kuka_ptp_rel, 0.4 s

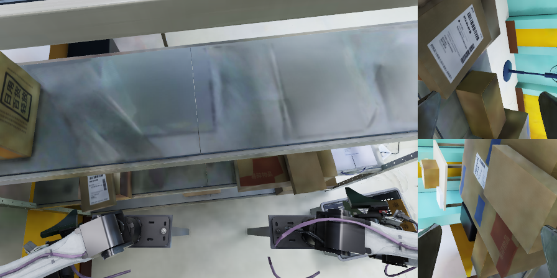R joints -101 168 60 5 -68 -30, 113 -447 -221, 93 -8 -37, -38 -24 -89, 87. L joints 116 169 65 10 67 24, 35 504 -232, 84 37 -39, 46 -14 88, 87. Camera -2 8 696, 34 3 -94, 0 -100 -3

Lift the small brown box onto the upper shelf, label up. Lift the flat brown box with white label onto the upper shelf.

R: PTP_REL {A1 -2.93, A2 11.60, A3 9.64, A4 2.60, A5 -0.95, A6 5.44}
L: PTP_REL {A1 1.48, A2 11.73, A3 10.52, A4 5.13, A5 1.15, A6 -9.38}
